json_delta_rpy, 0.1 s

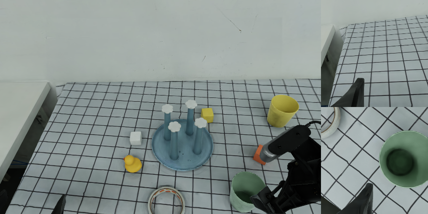R 205 -166 149, 34 21 -92, 53 -85 0, 100. L 178 290 178, 95 -3 -31, -7 -99 -11, 100. Camera 16 43 586, 68 2 -73, -1 -100 -4

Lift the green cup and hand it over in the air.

{"right": {"position": {"x": 4.6, "y": 4.0, "z": -11.5}, "rotation": {"roll": -0.1, "pitch": 0.1, "yaw": 0.1}}}
